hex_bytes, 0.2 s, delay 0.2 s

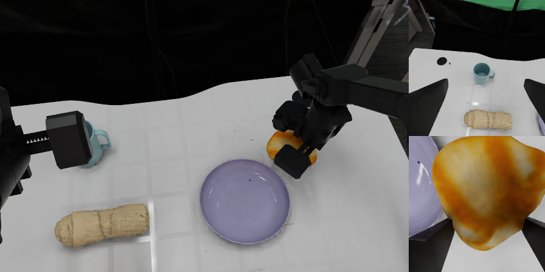R 217 728 398, -1 100 1, 66 0 75, 69. L -242 432 266, -19 64 74, 97 1 24, 86. Camera 801, 0 85 52, 100 0 0

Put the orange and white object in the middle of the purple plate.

7EC5A28098077FF9FC49A800800800800800800000
